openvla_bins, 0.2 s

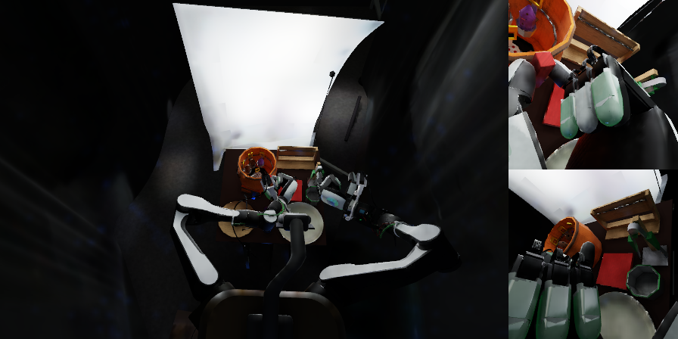R 308 19 1150, 19 -34 92, 98 1 -20, 94, tips 40 132 71, 42 10 78, 22 76 6, 35 73 -11, 48 73 -25. L 64 40 1261, -49 -22 84, 83 -40 38, 14, tips 32 -90 70, 31 -49 73, 20 -73 13, 36 -71 1, 49 -73 -16. Camera 1256, -2 -51 -86

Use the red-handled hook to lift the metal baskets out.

128 128 128 128 128 128 255 128 128 128 128 128 128 128 128 128 128 128 128 128 128 128 134 129 109 129 128 127 0 128 128 128 128 128 128 128 128 128 128 128 128 128 128 128
